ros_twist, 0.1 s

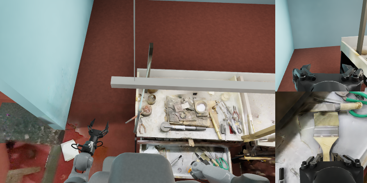R 194 -477 -195, 18 -20 -96, -76 -65 -1, 25. L 417 210 142, 95 -16 -28, -17 -98 -1, 89. Camera 41 -25 1294, 46 0 -89, 3 -100 1

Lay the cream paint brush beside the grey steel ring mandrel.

right_twist: {linear: {x: -0.028, y: 0.035, z: 0.009}, angular: {x: -0.02, y: -0.04, z: -0.02}}
right_gripper: {position: 0.000}
left_twist: {linear: {x: 0.000, y: 0.000, z: 0.000}, angular: {x: 0.00, y: 0.00, z: 0.00}}
left_gripper: {position: 0.089}
